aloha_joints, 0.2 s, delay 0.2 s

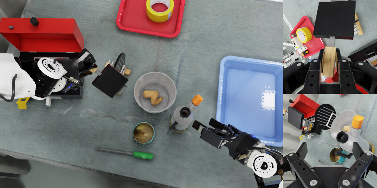R joints -5 -43 17 -111 -3 1 45, 368 -173 233, 45 78 -44, 36 -61 -71, 87. L joints -112 45 -125 -115 -60 -24 -32, 437 163 298, 52 -24 -82, -66 49 -56, 23. Camera 156 -42 1052, 30 6 -95, 21 -98 0
[-1.951, 0.783, -2.188, -1.999, -1.051, -0.413, -0.563, 0.26, -0.093, -0.759, 0.298, -1.932, -0.058, 0.024, 0.787, 0.99]

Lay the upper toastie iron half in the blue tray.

[-1.842, 0.881, -2.159, -1.963, -1.379, -0.264, -0.105, 0.00, -0.140, -0.631, 0.321, -1.743, -0.350, -0.091, 0.929, 1.00]
